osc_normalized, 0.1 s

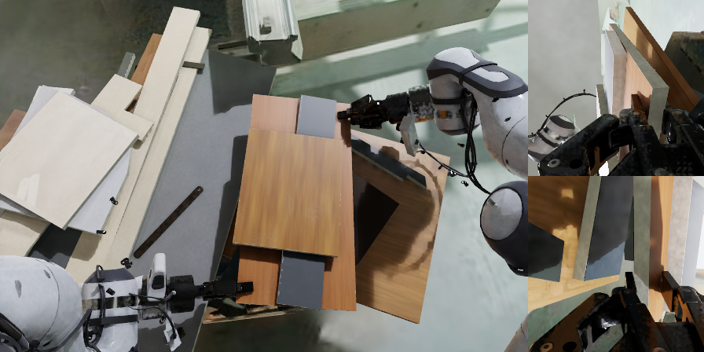R 704 -287 51, 18 87 -45, 8 45 89, 29. L 297 15 59, 0 -97 -22, 3 22 -97, 18. Camera 194 -11 913, 39 -5 -92, -12 -99 0

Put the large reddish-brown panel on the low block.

[-0.033, -0.068, 0.000, 0.012, -0.002, 0.005, 1.00, -0.038, -0.077, -0.001, 0.024, -0.010, 0.003, 1.00]
